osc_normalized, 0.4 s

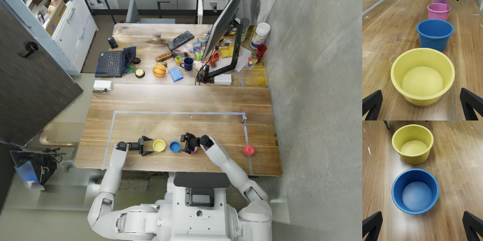R 455 72 103, 10 73 -68, 99 -15 -1, 89. L 451 293 56, 16 -92 -37, -99 -17 0, 88. Camera 74 52 1414, 39 2 -92, 3 -100 -1

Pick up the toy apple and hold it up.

[-0.064, -0.287, -0.014, 0.043, 0.018, -0.208, -1.00, 0.005, -0.048, 0.319, -0.003, -0.007, -0.007, -1.00]
